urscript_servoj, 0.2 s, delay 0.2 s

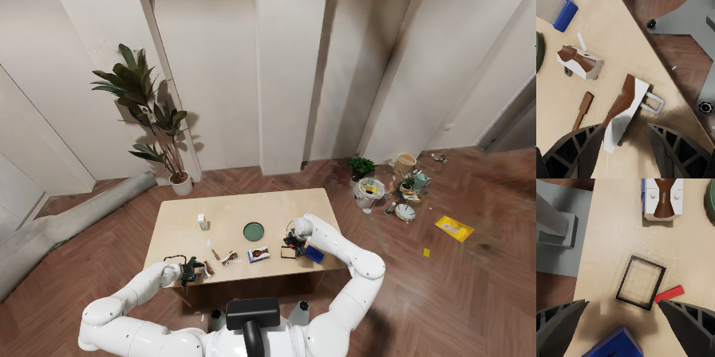R joints 0 -38 -15 -88 17 19 67, 448 -208 126, -1 18 -98, 97 23 4, 70. L joints -15 -17 59 -93 -1 -24 -15, 399 305 48, 32 -48 -82, -77 38 -52, 40. Camera -78 -30 1257, 68 -5 -73, -7 -100 0
servoj([-0.0031, -0.6667, -0.2624, -1.5313, 0.2941, 0.3237, 1.1772]) # right
rq_move(28) # right
servoj([-0.2701, -0.3045, 1.0316, -1.6172, -0.0101, -0.4191, -0.2535]) # left
rq_move(126) # left

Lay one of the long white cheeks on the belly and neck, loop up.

servoj([-0.0035, -0.6654, -0.2623, -1.5339, 0.2941, 0.3227, 1.1772]) # right
servoj([-0.1443, -0.2412, 0.9833, -1.5613, -0.2300, -0.5029, -0.2064]) # left
